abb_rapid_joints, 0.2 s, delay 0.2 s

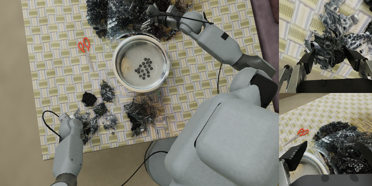R joints -74 59 42 102 25 -35 -16, 538 -362 257, 82 13 -56, 15 -99 -1, 100. L joints -13 -52 94 -76 -122 37 -25, 454 255 64, 0 2 -100, -26 -96 -2, 62. Camera 216 101 1482, 8 -13 -99, -82 -58 1
T_ROB_R: MoveAbsJ [-74.4,59.4,42.1,101.8,24.7,-34.5,-15.7], vmax, fine, tool0;
T_ROB_R: g_MoveTo 100.4;
T_ROB_L: MoveAbsJ [-13.4,-52.2,94.4,-76.4,-122.1,36.6,-24.8], vmax, fine, tool0;
T_ROB_L: g_MoveTo 62.4;

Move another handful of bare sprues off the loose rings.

T_ROB_L: MoveAbsJ [-13.0,-63.2,103.5,-49.6,-111.9,40.8,1.7], vmax, fine, tool0;
T_ROB_L: g_MoveTo 49.8;
